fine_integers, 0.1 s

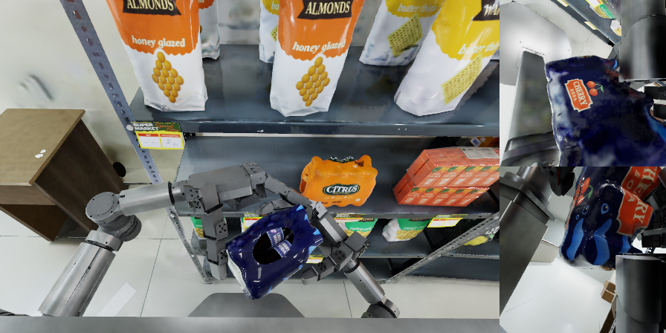R 237 -99 177, -61 80 1, -76 -58 30, 128, tips -102 -12 161, -186 -149 142, -165 -174 143, -51 -79 41, -35 -101 41. L 239 -13 250, -64 -28 -72, 69 -63 -36, 135, tips -100 -19 158, -183 166 127, -153 182 136, -46 83 41, -29 104 41. Base. Head 0 50. Camera 37 -2 706, 65 -1 -76, 0 -100 1
23652,-9929,17736,-15928,11209,18832,12814,-10238,-1233,16102,-18556,-14929,14151,-16479,-17404,14280,-5093,-7947,4148,-3467,-10102,4116,23918,-1261,25021,-25397,-13261,11577,13483,-10045,-1911,15840,-18274,16579,12699,-15306,18221,13588,-4640,8334,4114,-2867,10375,4121,0,0,0,7,8728

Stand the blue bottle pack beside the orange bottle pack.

23073,-8988,17845,-15923,11144,18826,12503,-10245,-1235,16102,-18572,-14941,14144,-16482,-17407,14280,-5101,-7968,4209,-3466,-10107,4148,23917,-1262,25021,-25402,-13249,11579,9971,-10098,-1906,15844,-18278,16581,12689,-15367,18292,13589,-4665,8350,4038,-2873,10381,4113,22,-18,2,14,8736
